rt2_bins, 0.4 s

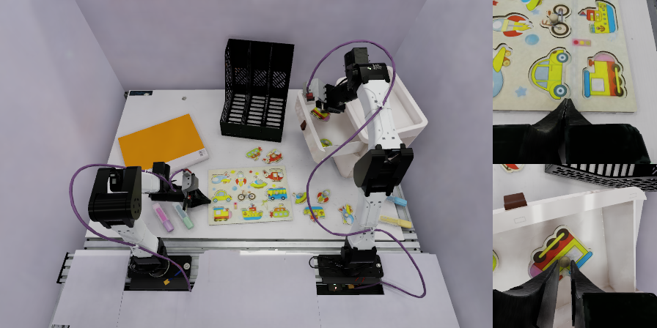R 466 -235 234, 30 52 -80, 94 -2 34, 12. L 225 163 24, 6 -96 -29, -99 -9 10, 0. Camera -169 9 957, 51 2 -86, 0 -100 -2

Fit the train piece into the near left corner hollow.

0 107 151 151 128 125 142 255 128 128 128 128 128 127 255
